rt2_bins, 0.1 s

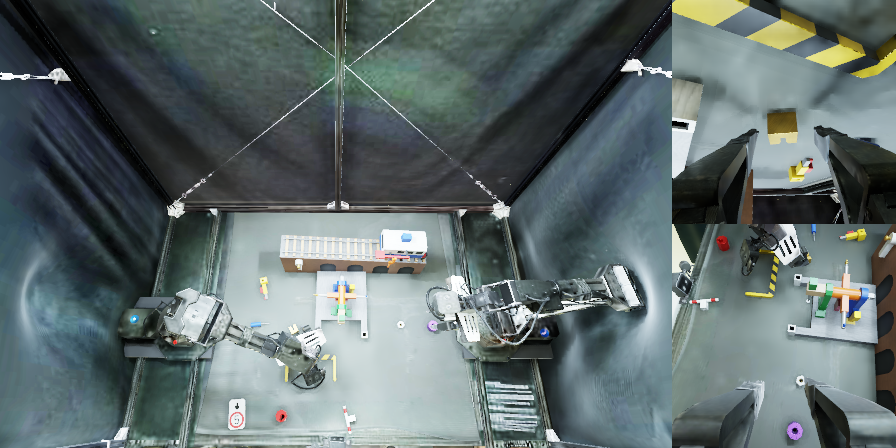R -27 -236 285, -6 59 -81, 99 12 1, 30. L -19 134 25, 45 24 -86, -46 89 0, 42. Camera -228 7 1228, 44 0 -90, 0 -100 0

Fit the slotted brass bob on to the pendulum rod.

0 128 128 128 128 128 128 129 129 128 126 128 128 128 82
